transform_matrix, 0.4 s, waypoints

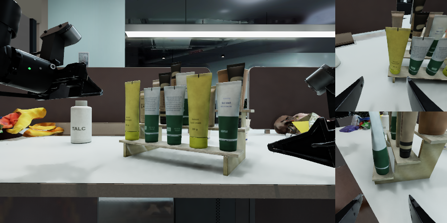R 285 -191 59, 61 75 -25, 77 -64 -4, 71. L 364 172 153, 86 -47 -20, -47 -88 2, 61. Camera -38 -5 116, 100 2 0, 2 -100 0
right matrix: 0.193 0.771 0.607 0.285 0.168 -0.636 0.753 -0.191 0.967 -0.043 -0.252 0.059; gripper: 0.071
left matrix: 0.182 -0.472 0.862 0.364 -0.077 -0.881 -0.466 0.172 0.980 0.018 -0.197 0.153; gripper: 0.061

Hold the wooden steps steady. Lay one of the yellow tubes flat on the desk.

right matrix: 0.097 0.838 0.536 0.297 0.132 -0.545 0.828 -0.171 0.987 -0.009 -0.163 0.052; gripper: 0.070
left matrix: 0.160 -0.590 0.791 0.400 -0.109 -0.808 -0.580 0.138 0.981 0.007 -0.194 0.152; gripper: 0.060
